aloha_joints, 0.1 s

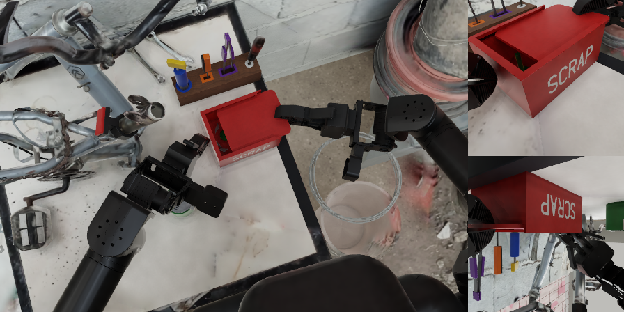R joints -17 -39 28 -65 78 -50 -39, 442 -156 59, 48 88 -1, 1 1 100, 4. L joints -18 39 -45 -109 -54 -2 -45, 444 30 39, 47 -52 -71, -47 53 -70, 0. Camera 160 53 1041, 22 -8 -97, -33 -94 0
[-0.322, 0.674, -0.780, -1.901, -0.946, -0.031, -0.792, 0.00, -0.290, -0.686, 0.482, -1.134, 1.362, -0.869, -0.685, 0.04]

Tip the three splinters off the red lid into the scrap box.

[-0.322, 0.674, -0.780, -1.901, -0.946, -0.031, -0.792, 0.00, -0.288, -0.686, 0.480, -1.135, 1.362, -0.868, -0.685, 0.00]
